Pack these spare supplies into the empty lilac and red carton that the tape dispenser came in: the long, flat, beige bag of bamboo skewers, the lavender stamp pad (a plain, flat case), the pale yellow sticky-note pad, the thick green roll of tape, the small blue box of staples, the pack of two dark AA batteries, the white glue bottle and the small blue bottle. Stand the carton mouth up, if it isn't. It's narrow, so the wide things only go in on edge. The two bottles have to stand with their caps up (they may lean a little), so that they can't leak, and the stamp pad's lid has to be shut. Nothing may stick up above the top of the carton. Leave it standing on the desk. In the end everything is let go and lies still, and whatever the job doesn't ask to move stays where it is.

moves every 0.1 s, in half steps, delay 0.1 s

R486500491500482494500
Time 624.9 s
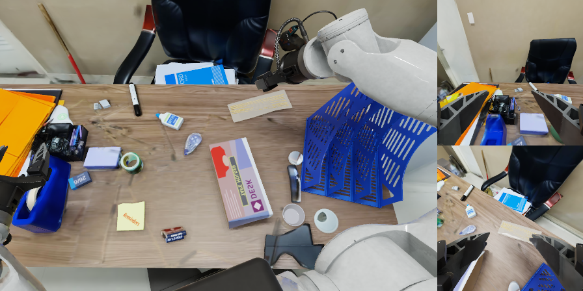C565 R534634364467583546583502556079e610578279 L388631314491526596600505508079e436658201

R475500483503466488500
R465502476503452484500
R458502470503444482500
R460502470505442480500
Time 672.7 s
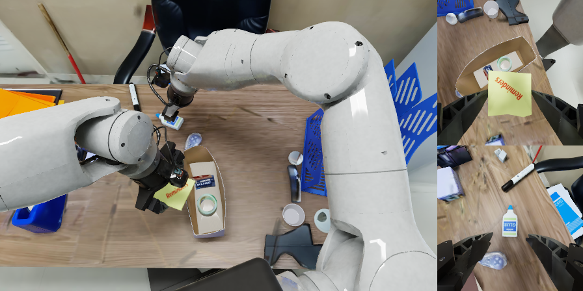C565 R466670362469594514541501591067e539568312 L474648293520598495471501404076e404554250

L568530500498448500490
L562530498498456500490
L548524499498466500490
L536518494498478500490
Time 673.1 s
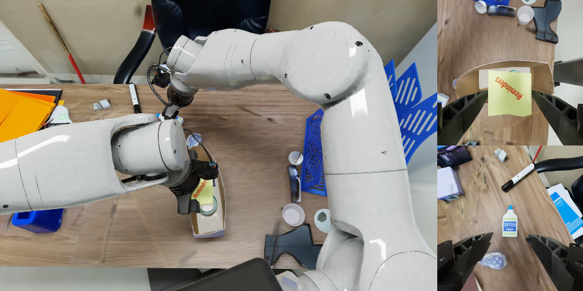C565 R466670362469594514541501591067e539568312 L487654294520598503509501400076e408561258

L520510497498490498490e513502513
L508504496e510486503
L496500502
hold
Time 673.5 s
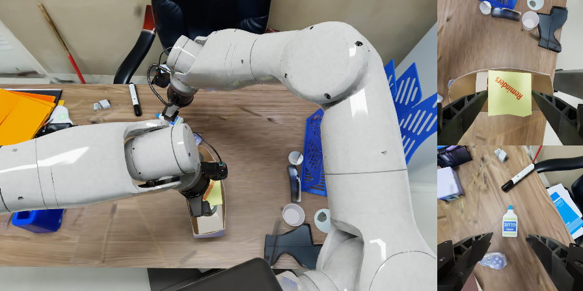C565 R466670362469594514541501591067e539568312 L491655294521598504516500401076e409563262

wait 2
R494522504 L498522498
R488544507 L498544498
R480566505 L498568496e519512521
R478576505 L500578496e525512525
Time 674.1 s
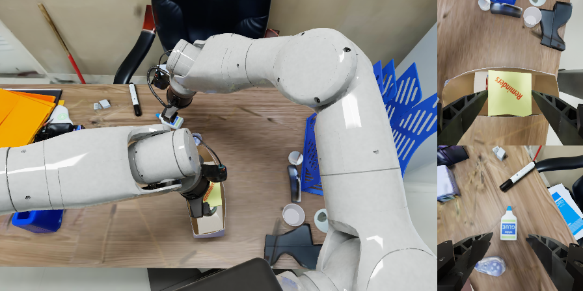C565 R464675363468594514541500591067e537572313 L491661294522598504516500401076e410565263

R482570503 L492566496
R484558503 L494552496
R488542503e486544501 L498536498e521498513
R490534501e492536502 L500528498e523488511
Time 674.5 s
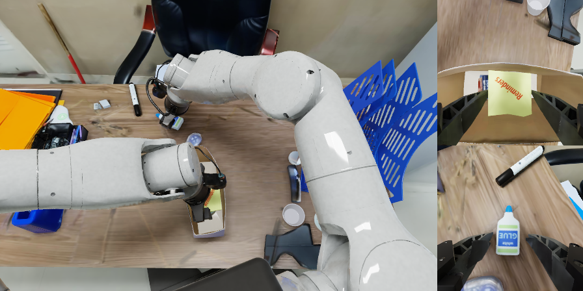C565 R461685364468594514541501591067e531581313 L491672294521598504516500401076e413568266

R492518498500502500460 L494512502502500504514
R496506498500500500460 L496504502
R496500496500500500460
R498500496500500500460
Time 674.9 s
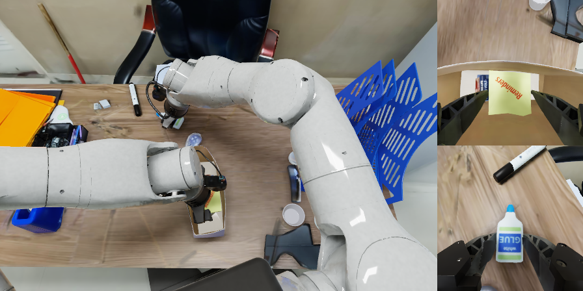C565 R460690365469594514541500591045e530586313 L491675293521598504516500401078e416567268

R498500496500500500460
R498502496498498500460
hold
hold
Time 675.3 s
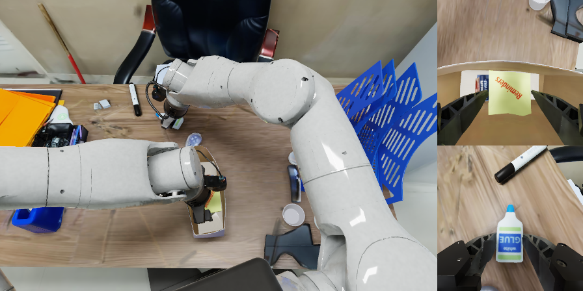C565 R460689365468594514541501591045e530586313 L491675293520598504516500401078e416566268

L500464498
L500428500
R506466496 L502388508
R512430495 L499370510502502498500
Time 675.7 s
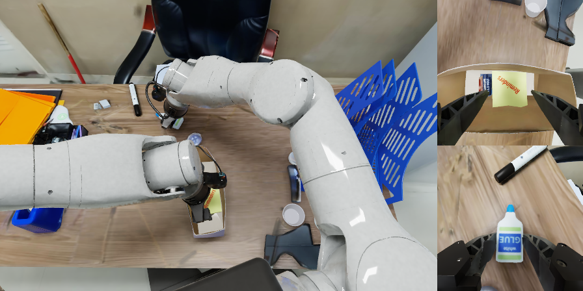C565 R460689364469594513541501591045e531584313 L490666293520598502516499401078e415561264

R517394489509498513490 L477382545507512490489e482430435
R521378475515496523490 L453402577511520483489e471454438
R527396449520490539490e661446491 L432416596511520481481
R526416439527486552490e681486480 L432422598509522480486
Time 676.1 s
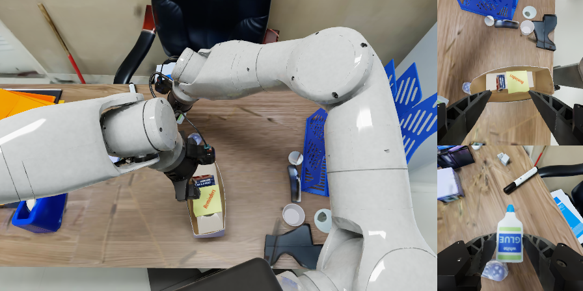C565 R464671360459589519538498592045e547572313 L485644301529596503504502400066e411550254

R533434422523486557490 L430424600509522480484
R533434422523484557490 L430424600507522478490e480532507
R536438426521486557490 L437434591505518480493e489540521
R536438428521488557490 L449440583505516480500
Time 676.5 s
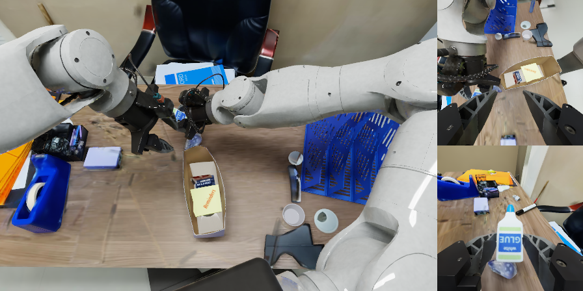C565 R469656346425560527528492596045e579573306 L472628320543590500486507401047e407553252

R534448436517490551490 L462456562503512486500
R531458442511490545490e575556448 L469468548503508490500
R524470459506492534490e552546461 L485484525500504494500
R520476473505496526490 L495496510
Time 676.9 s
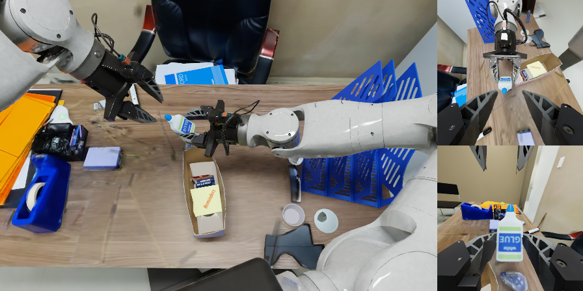C565 R475645334407526525522489597045e596582297 L465620331551586497478510403045e408557257

R509488486503498512490
R504498494
R500498500
hold
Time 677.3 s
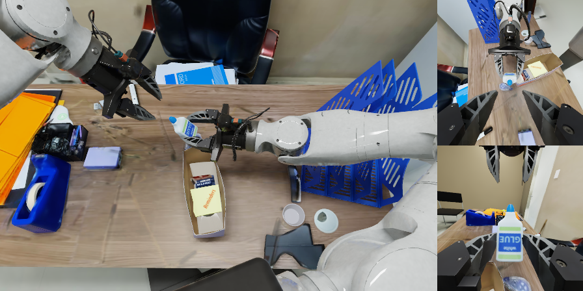C565 R477643331405518523522489597045e600585294 L465620331552586497478510403045e408558258

L508514500
L516530501
L522544497
L522550495
L520544495
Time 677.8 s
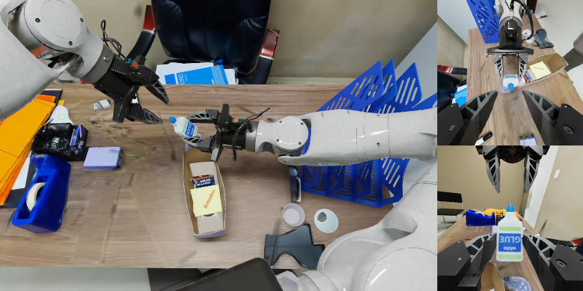C565 R477643331405518523522489597045e600585294 L468625332552585498478511403045e409559259

L516536497
L512526499
L508522498
L502512498500500502460
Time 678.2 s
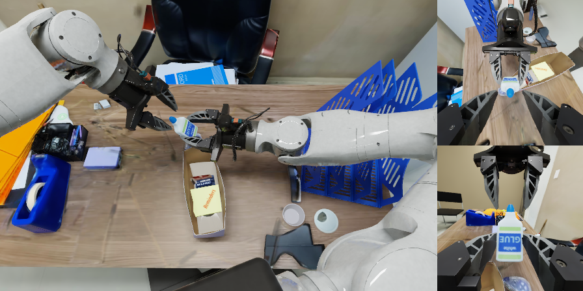C565 R477643331405518524522489597045e600585294 L472631331552585498478511403045e409561260

L498506498500500502460
L498502500500500502469
L498502500500500502486
L496502500500500500486
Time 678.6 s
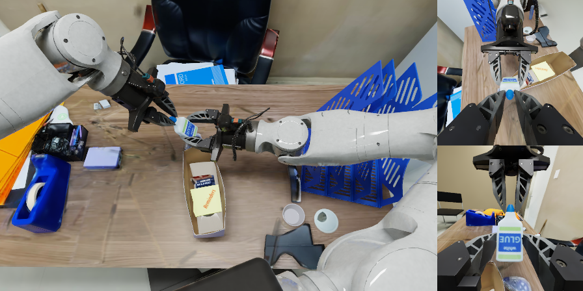C565 R477643331405518524522489597045e600585294 L472632331552585498478511403015e409562261

L496502500500500500486
R500498500500500500522
R500498500500500500522
R500500500500500500518
hold
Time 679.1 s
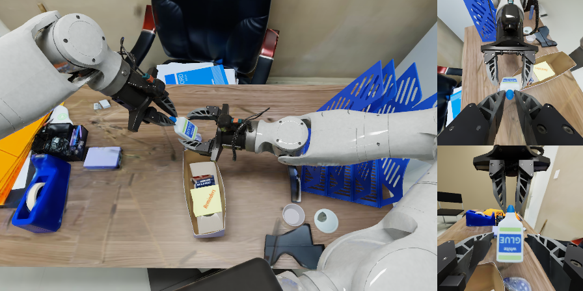C565 R477643331405518523522489597064e600585294 L472632331552585498478511403014e409562261

hold
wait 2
R533490488
R563480478
R579454458
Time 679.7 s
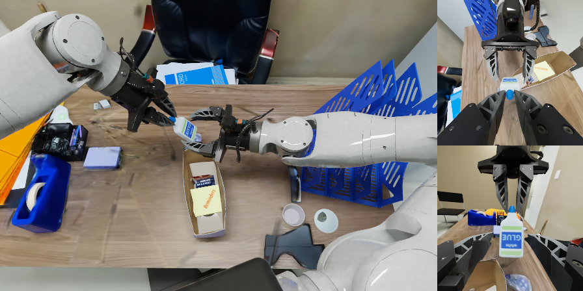C565 R481642329404519523521489597065e604587287 L472633331552586498478511403014e409562261

R577432442498502500500
R586432439485500487500 L509502475502516508490
R599442446475496475500 L519502449503530516490
R611450454472494470500e511520384 L534500424505544520490
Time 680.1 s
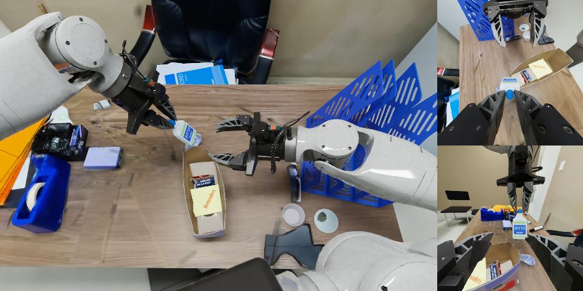C565 R498634316406531517517497598065e618597257 L473633328548588495471510405014e410560260

R615464456468492466500e504488432 L537502410507552524490
R619482455466488466494 L540502404511556525490
R619486457468488470494 L540500402513556523490
R619494459473488476494 L542500402515556523490
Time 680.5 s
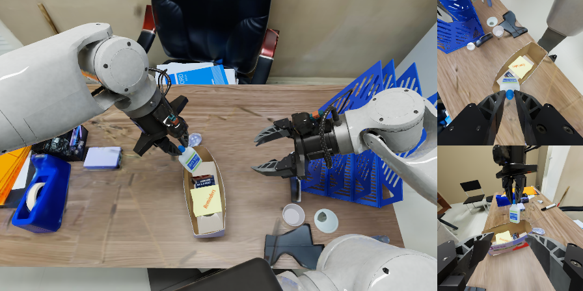C565 R518628306414552500510516598063e619599242 L478634312531594486441508419014e413554259

R617498457477488485500 L542502404517558521490e519470489
R617508453483490489500e499446450 L540502404519558519490e517474489
R617514453490488493500e495432446 L540502402519556517490
R619528447496488492495 L537502412519550513490
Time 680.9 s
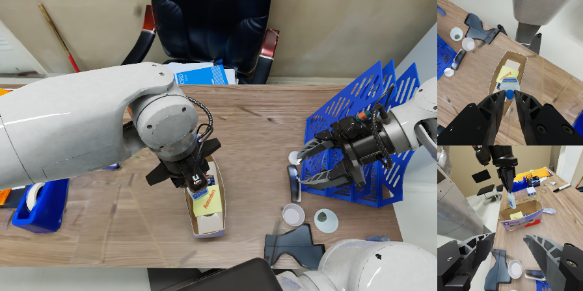C565 R545628294423561481501530595057e618591233 L486635291509599491411504454014e417546256

R617534451502490492495 L530502426519544511490
R617540447509490486500e466370456 L523500445516532509490
R619548445515490479500e462400458 L518500457510524507490e512492501
R615550445520490473500 L509500480506512502490e502502504
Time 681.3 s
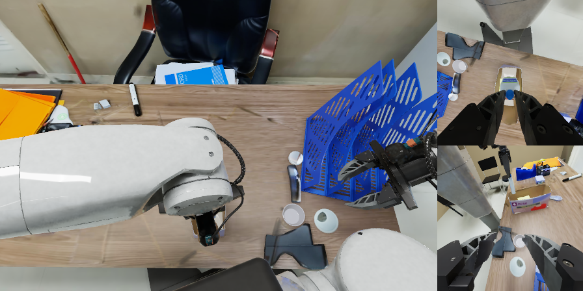C565 R568634285429567479492523597053e614571223 L492636277500600501402500480014e422541254

R611552446522492471500 L505500490
R605554452524492465500e455446453
R603554454522492459500e448434461
R589548447512492459500
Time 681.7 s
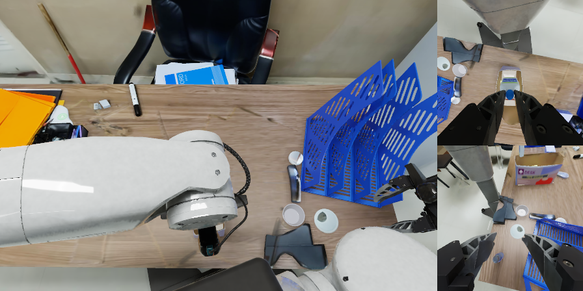C565 R592646276449585488488506599053e606562212 L492636275499600503401500484014e422541254

R575544456512494463500
R550532471511496475500e470488468
R533522480509498484500e477488477
R519512483503498490500
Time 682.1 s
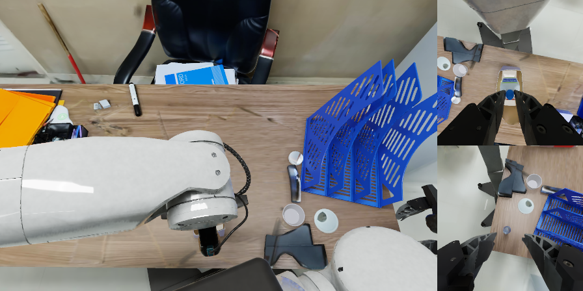C565 R606654269472596495484501599053e600557205 L493636275500600503401500484014e422541254

R502504492
hold
hold
hold
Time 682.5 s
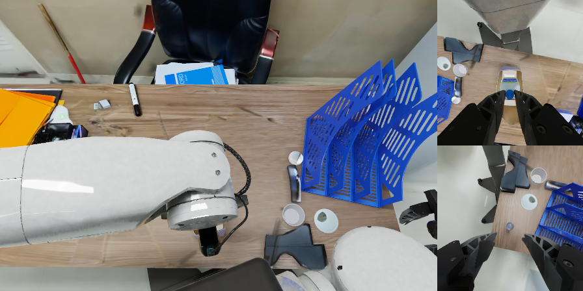C565 R608655267475597495483500599053e599557204 L493636276500600503401500484014e422541255

R494524500 L500524500
R492546500 L500550500
R482562499 L496578496
R480570499 L496592494498500504490
R478564497 L496598492496500506490e523552557
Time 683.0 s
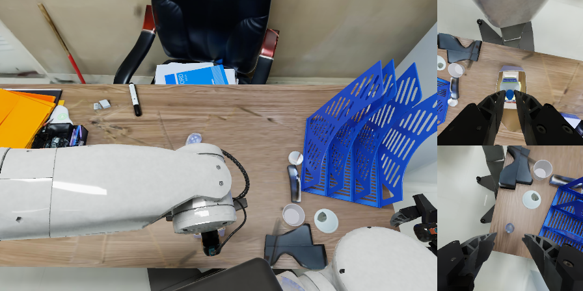C565 R607664267476597496484500599053e601561205 L493647276500600504401501484014e424544259

R480552497e519512519 L496596492496500504490e521560557
R486538499e515504519 L501572486
R490530493 L499548482
R494516496498500500460 L499528486
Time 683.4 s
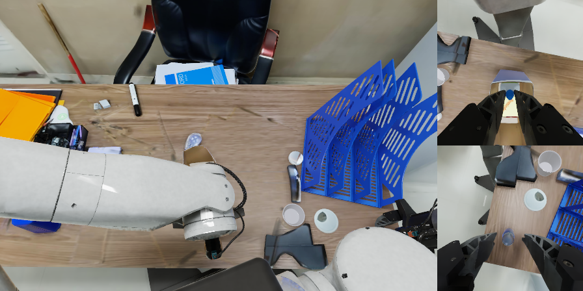C565 R604674267475597496483500599053e604564207 L493663275499600503401499483014e428553268

R498506500500500502460 L499520488
R500502502500500500462 L498510494500500502517
R500502500500502500478 L498504496500500502517
R500502500500502500479 L498502498498500502514
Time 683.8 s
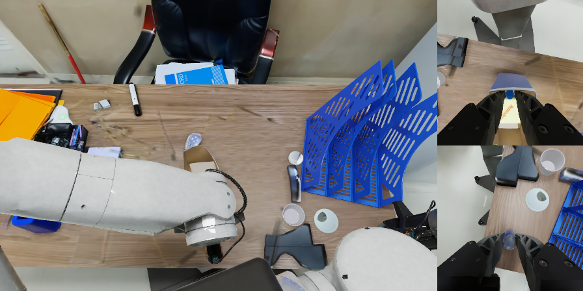C565 R603675266474597496483500599022e605564208 L494666273498600503401499483022e430554269

R500502500500500500479
hold
hold
hold
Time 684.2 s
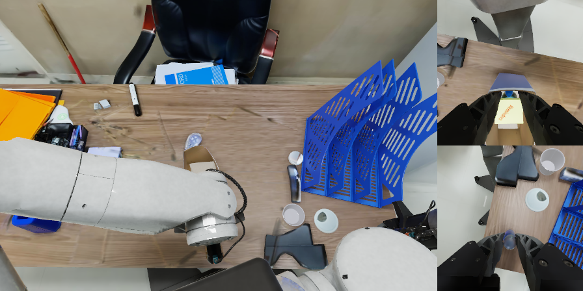C565 R603675266474597496483500599022e605564208 L493666273498600502401498483030e429554269

R504466502 L500466500
R508432502 L500428500
R495406512496494502490 L470426528504486498508
R473394520492490508490e478430531 L435446548504470498508e417498449
R438412535485480513490e498436562 L406480561502458498514e407522453
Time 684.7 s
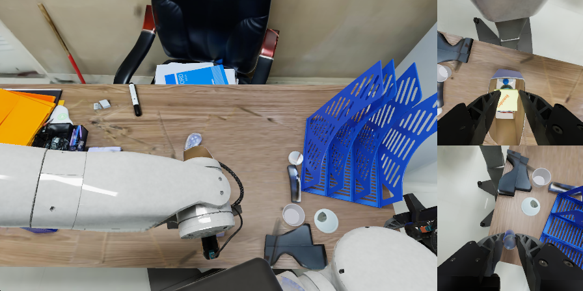C565 R601661268470595494482501598022e602558208 L489654276497600502403498476035e423550263

R418436537479474517490 L398508568500452498510
R397448544479470517490 L386520568498450500515
R397452546479472513490e520470609 L386520570498450498510
R393456546478470507490e515472627 L386520570500448498515e442542465
